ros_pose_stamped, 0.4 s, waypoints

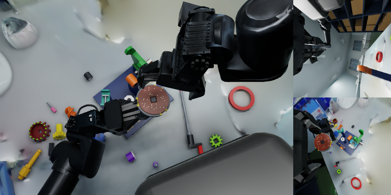R 291 -55 360, -7 23 -97, -54 -83 -16, 107. L 286 -14 285, -14 -93 35, 97 -20 -12, 11. Camera 164 42 907, 23 -9 -97, -36 -93 0
right_pose: {position: {x: 0.2913, y: -0.0551, z: 0.3603}, orientation: {x: -0.954, y: 0.274, z: 0.068, w: 0.103}}
right_gripper: {position: 0.1066}
left_pose: {position: {x: 0.2863, y: -0.0139, z: 0.2851}, orientation: {x: 0.409, y: 0.399, z: -0.656, w: 0.492}}
left_gripper: {position: 0.0112}

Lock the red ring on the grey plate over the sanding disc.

right_pose: {position: {x: 0.2828, y: -0.1047, z: 0.3312}, orientation: {x: -0.919, y: 0.370, z: 0.079, w: 0.115}}
right_gripper: {position: 0.1059}
left_pose: {position: {x: 0.2863, y: -0.0139, z: 0.2850}, orientation: {x: 0.410, y: 0.399, z: -0.656, w: 0.492}}
left_gripper: {position: 0.0000}
